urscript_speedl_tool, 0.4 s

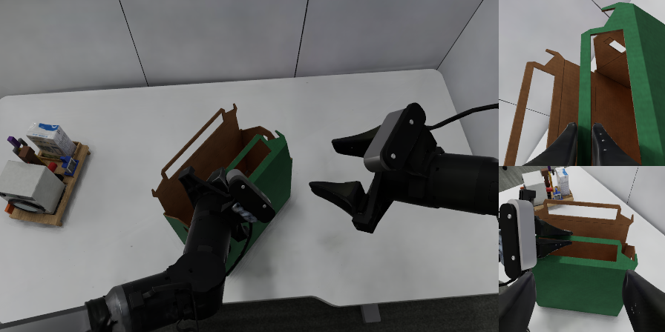R 102 439 221, -74 53 41, 49 0 87, 61. L -47 580 271, 6 49 87, 57 70 -43, 9. Camera 845, 0 89 45, 100 0 0

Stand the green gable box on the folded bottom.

speedl(in_tool([0.000, 0.000, 0.000, 0.00, 0.00, 0.00]), a=5) # right
rq_move(101) # right
speedl(in_tool([0.015, 0.033, -0.014, 0.08, 0.01, 0.09]), a=5) # left
rq_move(255) # left
